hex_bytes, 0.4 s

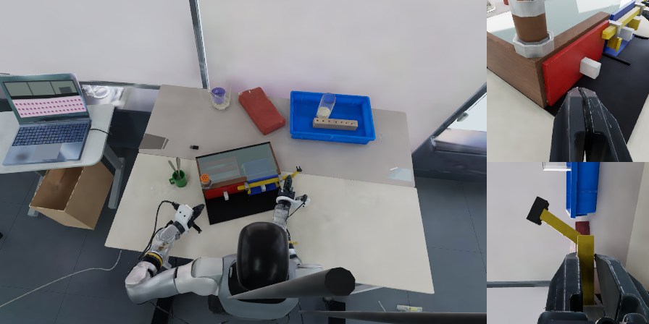R 190 1030 484, 26 7 96, 1 100 -8, 12. L -138 1002 360, 60 25 76, 78 1 -62, 0. Camera 1093, 1 88 48, 100 -1 0

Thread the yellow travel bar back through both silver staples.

7A98037CE800800800E9B800800800800800800FFF
